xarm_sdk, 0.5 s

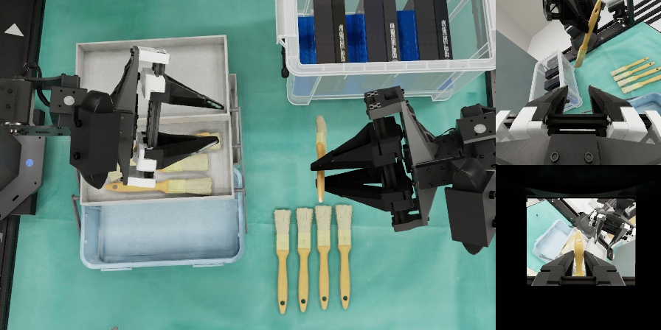R -66 -70 295, -16 94 -29, 73 31 61, 13. L -2 57 274, 0 -94 -34, -87 17 -47, 36. Camera -150 0 799, 18 3 -98, 1 -100 -2
right.set_servo_cartesian([-66.3, -70.1, 294.5, 115.5, -47.8, 170.0])
right.set_gripper_position(177)
left.set_servo_cartesian([-1.8, 56.9, 274.3, -125.7, -54.7, -149.5])
left.set_gripper_position(470)

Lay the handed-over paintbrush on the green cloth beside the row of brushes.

right.set_servo_cartesian([-105.4, -112.1, 245.3, 139.0, -38.1, 166.1])
right.set_gripper_position(0)
left.set_servo_cartesian([-4.3, 94.4, 264.7, -160.2, -45.6, -117.0])
left.set_gripper_position(474)
